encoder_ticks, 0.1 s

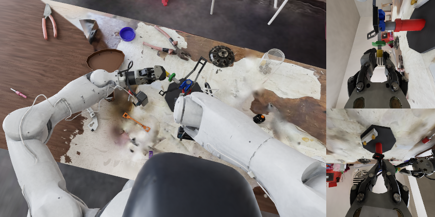R joints 68 -92 -49 -103 -79 -35 -14, 440 3 163, 44 9 -89, -9 99 5, 8. L joints 3 -41 15 -75 90 29 43, 540 112 150, 34 -94 2, 2 -1 -100, 16. Camera 159 27 868, 31 7 -95, 22 -98 0
2820,996,1491,880,1152,1647,1884,8,2083,1581,2219,1200,3076,2375,2539,16

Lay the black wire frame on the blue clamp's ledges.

2820,996,1491,880,1152,1647,1884,0,2082,1581,2221,1190,3081,2375,2529,0
